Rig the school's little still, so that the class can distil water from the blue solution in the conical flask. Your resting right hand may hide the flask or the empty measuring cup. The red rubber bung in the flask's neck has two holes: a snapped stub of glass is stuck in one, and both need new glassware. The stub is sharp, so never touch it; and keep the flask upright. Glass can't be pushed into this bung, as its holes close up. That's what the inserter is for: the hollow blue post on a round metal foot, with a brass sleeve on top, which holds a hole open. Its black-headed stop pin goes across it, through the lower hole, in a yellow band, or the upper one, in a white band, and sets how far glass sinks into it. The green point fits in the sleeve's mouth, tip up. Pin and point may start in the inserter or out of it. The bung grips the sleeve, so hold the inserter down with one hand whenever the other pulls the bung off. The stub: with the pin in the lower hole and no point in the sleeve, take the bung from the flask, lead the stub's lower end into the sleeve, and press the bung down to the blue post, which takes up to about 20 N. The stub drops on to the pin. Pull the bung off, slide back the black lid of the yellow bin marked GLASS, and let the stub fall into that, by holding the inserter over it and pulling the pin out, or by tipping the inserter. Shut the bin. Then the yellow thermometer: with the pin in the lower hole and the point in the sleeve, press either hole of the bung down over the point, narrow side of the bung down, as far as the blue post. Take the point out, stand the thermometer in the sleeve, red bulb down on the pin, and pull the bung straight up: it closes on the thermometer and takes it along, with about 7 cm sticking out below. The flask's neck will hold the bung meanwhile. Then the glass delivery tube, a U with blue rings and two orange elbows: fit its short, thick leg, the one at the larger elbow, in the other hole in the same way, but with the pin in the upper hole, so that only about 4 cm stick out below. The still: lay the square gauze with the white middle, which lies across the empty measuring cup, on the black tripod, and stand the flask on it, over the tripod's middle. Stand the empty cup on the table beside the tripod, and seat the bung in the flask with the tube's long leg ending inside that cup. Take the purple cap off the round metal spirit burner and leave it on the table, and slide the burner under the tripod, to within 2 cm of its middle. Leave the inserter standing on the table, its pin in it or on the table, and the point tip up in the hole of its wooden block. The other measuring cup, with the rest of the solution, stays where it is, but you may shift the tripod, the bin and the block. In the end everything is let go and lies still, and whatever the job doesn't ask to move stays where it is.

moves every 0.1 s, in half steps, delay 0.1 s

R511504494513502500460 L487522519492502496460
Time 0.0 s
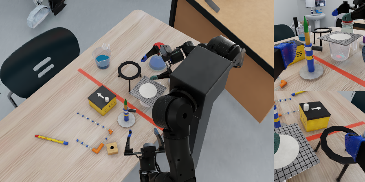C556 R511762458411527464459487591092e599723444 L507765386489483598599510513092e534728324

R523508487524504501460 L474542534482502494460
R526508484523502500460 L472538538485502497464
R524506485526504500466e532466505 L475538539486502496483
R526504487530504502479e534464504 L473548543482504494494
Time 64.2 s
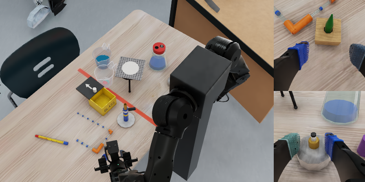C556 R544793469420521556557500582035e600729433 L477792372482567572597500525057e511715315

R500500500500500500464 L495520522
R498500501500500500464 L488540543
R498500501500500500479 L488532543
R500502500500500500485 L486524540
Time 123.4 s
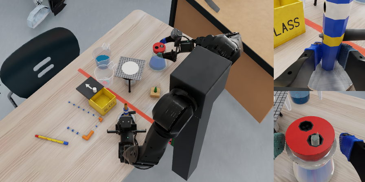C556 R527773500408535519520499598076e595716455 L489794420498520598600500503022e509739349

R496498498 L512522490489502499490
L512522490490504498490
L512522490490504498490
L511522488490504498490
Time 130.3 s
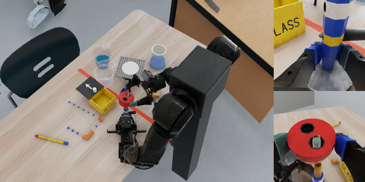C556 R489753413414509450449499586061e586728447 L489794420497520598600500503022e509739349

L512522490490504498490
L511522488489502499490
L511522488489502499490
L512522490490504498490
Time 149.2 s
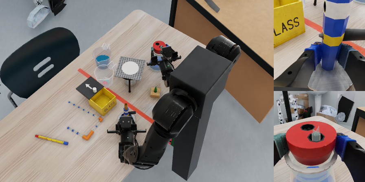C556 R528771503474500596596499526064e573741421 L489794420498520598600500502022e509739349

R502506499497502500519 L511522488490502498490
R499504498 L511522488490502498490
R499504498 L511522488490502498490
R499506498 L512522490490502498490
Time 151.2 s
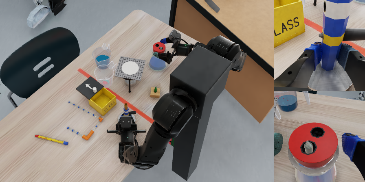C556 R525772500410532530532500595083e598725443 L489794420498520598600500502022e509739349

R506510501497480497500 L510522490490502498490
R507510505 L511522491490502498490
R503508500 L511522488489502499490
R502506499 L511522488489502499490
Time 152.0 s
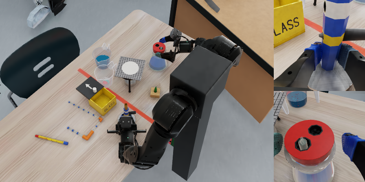C556 R526773501408533522523500597083e595724447 L489794420498520598600500502022e509739349

R500504497 L511522488490502498490
R500504497 L511522488490502498490
R500504497 L510522490490502498490
R500504497 L510522490490502498490
R500504497 L510522490489502499490
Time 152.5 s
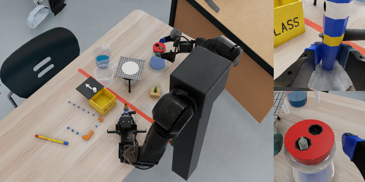C556 R526773501408533522523500597083e595724447 L489794420498520598600500502022e509739349

R500506497 L510522490489502499490
R500506497 L510522490490502498490
R500504497 L511522488490502498490
L510522490489502499490
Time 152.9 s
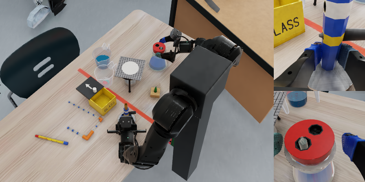C556 R526773501408533522523500597083e595724447 L489794420498520598600500502022e509739349

R502504499 L510522490489502499490
R500504497 L511522488490502498490
R500506497 L511522488490502498490
R500504497 L511522491490502498490
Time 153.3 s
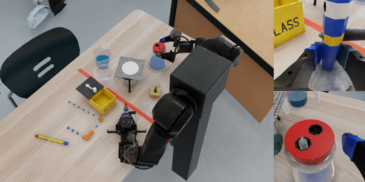C556 R526773501408533522523500597084e595724447 L489794420498520598600500502022e509739349

R502504499 L510522490490502498490
R500504497 L510522490489502499490
R500504497 L510522490489502499490
R500504497 L511522488490502498490
R500504497 L511522488490502498490
R500504497 L510522490490502498490
R499502496499500498460 L510522490490502498490
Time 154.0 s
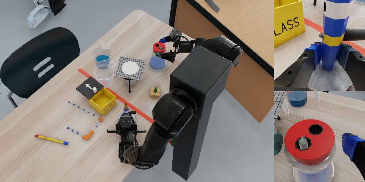C556 R526773501408533522523500597084e595724447 L489794420498520598600500502022e509739349

R498498494499500498460 L510522490489502499490
R497498497499500498460 L510522490489502499490
R502502499500500497460 L511522488490502498490
R503502500499500498460 L511522488490502498490
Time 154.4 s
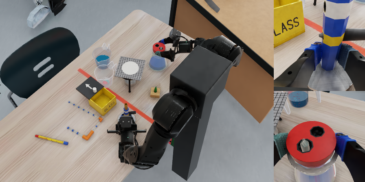C556 R525773500408534521523500597061e595724447 L489794420498520598600500502022e509739349

R503502500500500500460 L510522490490502498490
R503494500500508500490 L510522490490502498490
R503486500499518498490 L510522490489502499490
R500486500500528500490e529492482 L510522490489502499490
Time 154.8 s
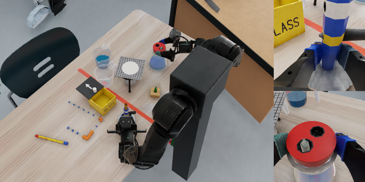C556 R526772500410535527529500596061e597724445 L489794420498520598600500502022e509739349

R498490501501534502490e524500478 L511522488490502498490
R497498497500534500490 L511522488490502498490
R499500496498538501490 L511522488490502498490
R499496498497540503490 L510522490490502498490
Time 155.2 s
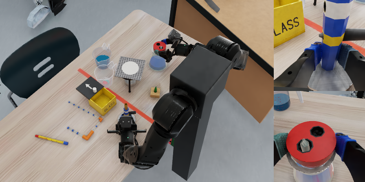C556 R526771501421535550552498585061e600725441 L489794420498520598600500502022e509739349

R499496498497538503490 L510522490490502498490
R497494500500538503490 L510522490489502499490
R499496498500538503490 L510522490489502499490
R497498497498538504490 L510522490490502498490
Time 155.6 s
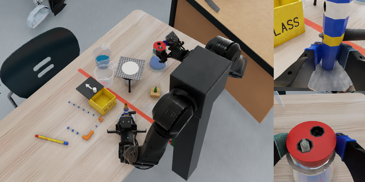C556 R527771502437535570574499567061e598730434 L489794420498520598600500502022e509739349

R499498498500538503490 L511522488490502498490
R499498498498538501490 L510522490490502498490
R499498498498540501490 L510522490489502499490
R497500497497540503490 L510522490490502500490
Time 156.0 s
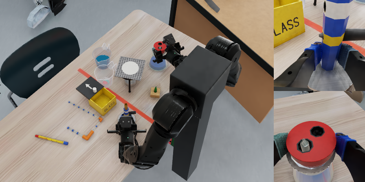C556 R528771502459534585590499544061e591735429 L489794420498520598600500502022e509739349

R497502497497538503490e434530460 L511522488490504498490
R496508498498520501490e450522461 L511522488490502498490
R500514500497510503490 L510522490489502499490
R500518500 L510522490489502499490
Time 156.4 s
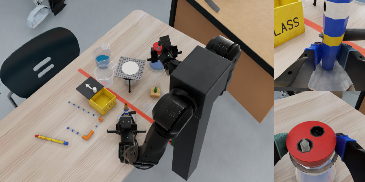C556 R528772502473535590596499529061e582739423 L489794420498520598600500502022e509739349

R497508500 L510522490490502498490
R499506498e490504485 L510522490490502498490
R500506497e491504486 L510522490490502498490
R500506497 L510522490489502499490
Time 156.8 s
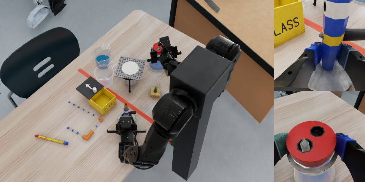C556 R527773502474534590596499528061e581739422 L489794420498520598600500502022e509739349

R500504497 L510522490489502499490
R500504497 L511522488490502498490
R500504497 L511522488490502498490
R500504497 L510522490490502498490
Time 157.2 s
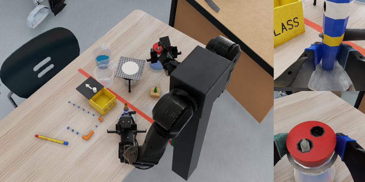C556 R527773502474534590596499528061e580740422 L489794420498520598600500502022e509739349

R500504497 L510522490490502498490
R500504497 L510522490489502499490
R499504498 L510522490489502499490
L510522490490502498490
L511522488490502498490
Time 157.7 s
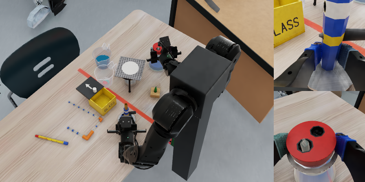C556 R527773502474534590596499528061e580740422 L489794420498520598600500502022e509739349

R500504497 L510522490489502499490
R500502497 L510522490489502499490
L511522488490502498490
L511522488490502498490
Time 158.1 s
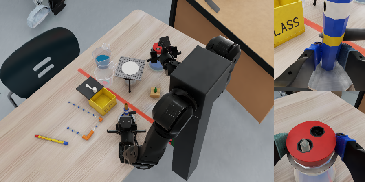C556 R527773502474534590596499528061e580740422 L489794420498520598600500502022e509739349

L510522490490502498490
L510522490490502498490
L510522490489502499490
R499502498500498500521 L510520490490502500490
R499502498500500500521 L511522488490502498490
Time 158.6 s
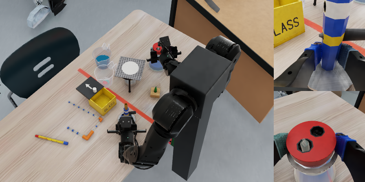C556 R527773502473534590596499529064e580740422 L489794420498520598600500502022e509739349

R502502499500500500517 L511522488490502498490
L511522488490502498490
R502498499500484500500e515498490 L510522490490502498490
R500498500500468500500e537492498 L510522490489502499490
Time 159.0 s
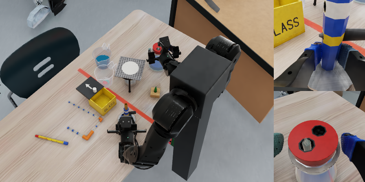C556 R525773501468535588594501534081e582739422 L489794420498520598600500502022e509739349

R508496501502464499500 L510522490489502499490
R510496502502462499500 L511522488490502498490
R507494502502462499500 L511522488490502498490
R508494504504464499500 L510522490490502498490
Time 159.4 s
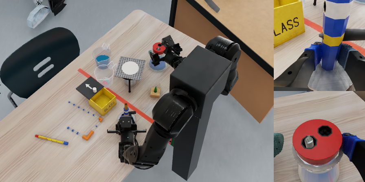C556 R525773500444536575581501559081e590736424 L489794420498520598600500502022e509739349

R507494505504462499500 L511522488490502498490
R509500505503462497500 L510522490489502499490
R509498505503464497500 L510522490489502499490
R508500504502464499500 L511522488490502498490
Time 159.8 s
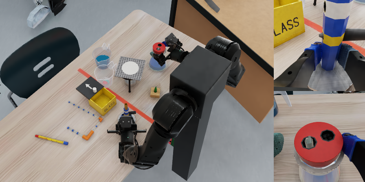C556 R525772499425535556560501580081e596732431 L489794420498520598600500502022e509739349

R505500506502462499500 L510520490490502498490
R503498507503462500500 L511522488490502498490
R503498507503462500500 L511522488489502499490
R505502506503462497500 L510522490490502498490
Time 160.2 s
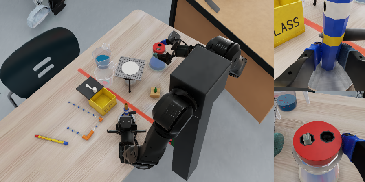C556 R525772498412534533535502594081e598728439 L489794420498520598600500502022e509739349

R505500509503480497500 L510522490490502498490
R506500511 L510522490490502500490
L510522490490502500490
R500498503 L511522488490504498490
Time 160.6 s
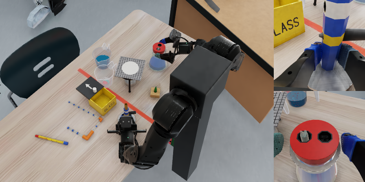C556 R526773499410535525527501596081e596726443 L489794420498520598600500503022e509739349

R500496503 L511522488490504498490
R500496503 L510522490489502499490
R501498504 L510522490489502499490
R501498504 L510522490490502498490
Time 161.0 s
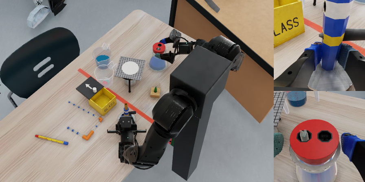C556 R526773499410535525527501596081e596726443 L490794420498520598600500502022e509739349

R500498503 L510522490490502498490
R498496504 L510522490489502499490
R500496503 L510522490489502499490
R500496503 L510522490490502498490
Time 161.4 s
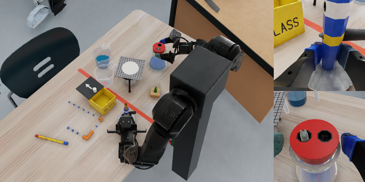C556 R526773499410535525527501596081e596726443 L490794420498520598600500502022e509739349

R500498503 L510522490490502498490
R500498503 L510522490489502499490
R500496503 L510522490489502499490
R500496503 L510522490490502498490
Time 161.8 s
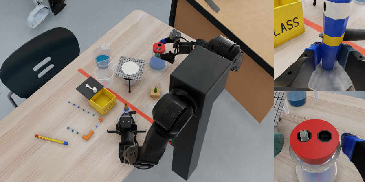C556 R526773499410535525527501596081e596726443 L490794420498520598600500502022e509739349

R501498504 L510522490490502498490
R500498503 L510522490489502499490
R500496503 L510522490489502499490
R500496503 L510522490490502498490
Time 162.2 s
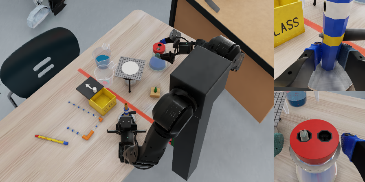C556 R526773499410535525527501596081e596726443 L490794420498520598600500502022e509739349

R500498503 L510522490490502498490
R501498504 L510522490489502499490
R501498504 L510522490489502499490
R500496503 L510520490490502498490
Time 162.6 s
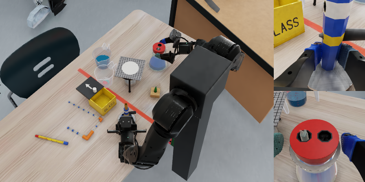C556 R526773499410535525527501596081e596726443 L490794420498520598600500502022e509739349

R498496504 L510522490490502498490
R500498503 L511522488490502498490
R498496507501500502460 L510522490490502500490
R497494513501500502460 L510522490490502500490
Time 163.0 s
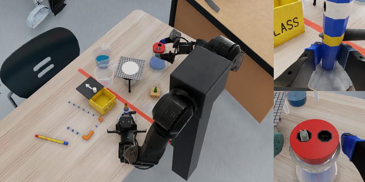C556 R526773499410535525527501596067e596726443 L490794420498520598600500502022e509739349

R499494511503500500460 L510522490490502498490
R498494507503500500460 L511522488490502498490
R498494504501500502460 L511522488489502499490
R498496504501500502460 L510522490489502499490
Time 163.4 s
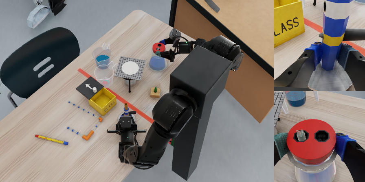C556 R526773500410535525527501596061e596726444 L490794420498520598600500502022e509739349

R499496506 L510522490490502498490
R499496506 L510522490490502498490
R498468504 L510522490489502499490
R498440504 L510522490489502499490
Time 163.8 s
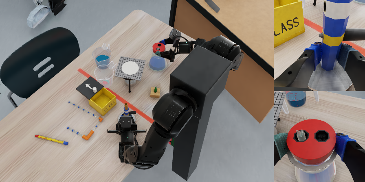C556 R526772500410536524526502596061e597724444 L490794420498520598600500502022e509739349

R497420503505500503490e544456513 L510520490490502498490
R496420501507500505490e542450517 L511522488490502498490
R485454466504494502490 L510522490490502498490
R475480438501494502490 L510522490490502498490
